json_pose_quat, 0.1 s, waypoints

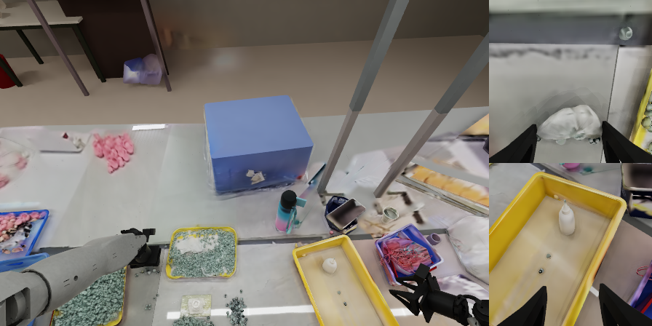R 340 -385 193, 51 53 -68, 67 -73 -7, 44. L 471 441 28, -1 0 -100, 4 -100 0, 54. Base. Camera 160 62 995, 64 1 -76, -1 -100 -2
{"right": {"position": [0.340, -0.385, 0.193], "rotation": [0.174, -0.859, -0.320, -0.359], "gripper": 0.044}, "left": {"position": [0.471, 0.441, 0.028], "rotation": [0.002, -1.000, -0.019, 0.003], "gripper": 0.054}, "base": [0.000, 0.000, 0.000]}

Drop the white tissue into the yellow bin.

{"right": {"position": [0.360, -0.335, 0.193], "gripper": 0.045}, "left": {"position": [0.481, 0.420, 0.068], "rotation": [0.003, -1.000, -0.024, -0.004], "gripper": 0.045}, "base": [0.000, 0.000, 0.001]}
